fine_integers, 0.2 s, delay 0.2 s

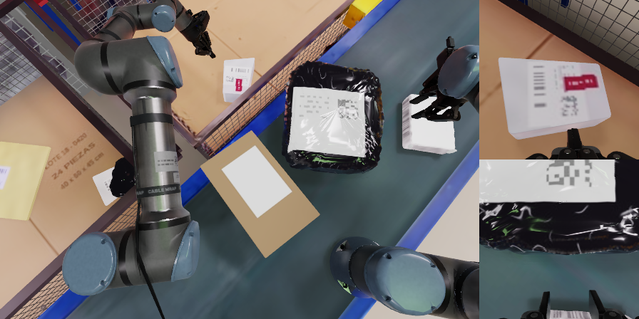R 401 -428 551, 1 24 -97, 100 -5 0, 39. L 814 176 217, -20 -54 -82, -98 14 14, 0. Camera 75 -1 1147, 27 4 -96, 5 -100 -2
40052,-42847,55133,-21478,-20364,-2661,3949,81350,17598,21726,17295,-19094,3785,39

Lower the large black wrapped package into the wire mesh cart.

40119,-42835,55137,-21479,-20362,-2661,3899,78535,11553,29678,17711,-19564,3109,0
